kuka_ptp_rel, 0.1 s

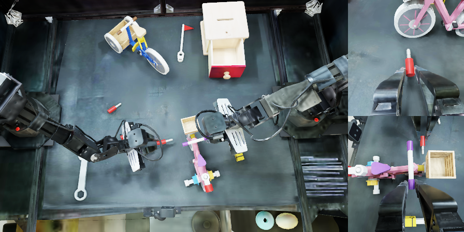R joints 21 -18 43 -11 27 16, -115 -122 146, -14 60 -79, 97 25 1, 10. L joints -29 18 40 -68 -39 35, -102 28 35, 20 -82 -54, -97 -25 2, 13. Camera -290 -27 914, 30 0 -95, -3 -100 -1

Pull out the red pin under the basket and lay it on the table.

R: GRIP(0.0)
L: PTP_REL {A1 -0.02, A2 0.17, A3 0.08, A4 0.35, A5 -0.11, A6 -0.39}
L: GRIP(0.0)
